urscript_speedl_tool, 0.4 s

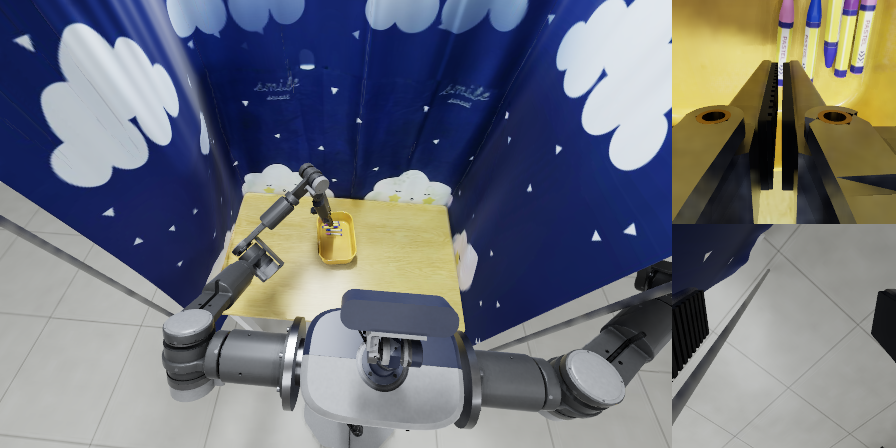R 594 747 370, -3 100 -2, 81 4 59, 74. L -24 1048 663, 22 98 1, -1 -1 100, 2. Camera 1154, 0 85 53, 100 0 0

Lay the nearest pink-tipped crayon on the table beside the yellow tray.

speedl(in_tool([0.000, 0.000, 0.000, 0.00, 0.00, 0.00]), a=5) # right
rq_move(3) # right
speedl(in_tool([-0.014, -0.007, 0.052, 0.03, -0.08, 0.16]), a=5) # left
rq_move(174) # left
